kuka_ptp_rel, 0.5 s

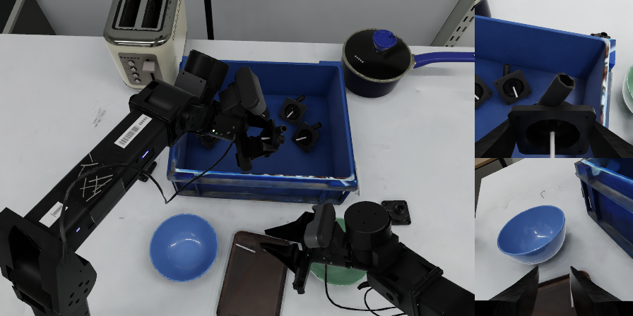R joints 38 68 32 8 -35 0, 211 -19 105, 20 91 -37, 89 -33 -32, 28. L joints -26 111 102 -45 39 37, 382 -16 175, 10 -77 -63, -98 -19 8, 53. Camera 41 32 776, 44 1 -90, 3 -100 0

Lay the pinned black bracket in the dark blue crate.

R: PTP_REL {A1 3.66, A2 2.81, A3 4.36, A4 -12.56, A5 8.02, A6 -8.15}
R: GRIP(13.6)
L: PTP_REL {A1 -1.73, A2 11.07, A3 12.92, A4 -2.55, A5 -11.32, A6 -8.58}
L: GRIP(12.5)
